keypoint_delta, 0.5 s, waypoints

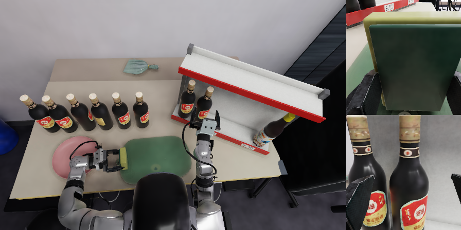R 188 643 390, 14 -13 98, 99 -1 -14, 81. L -143 795 227, 98 13 17, 17 -2 -99, 56. Camera 855, 7 87 49, 100 -8 0

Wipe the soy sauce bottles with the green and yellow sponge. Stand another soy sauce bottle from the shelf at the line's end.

R508477563496488499505491498 L500500500493501540507499460
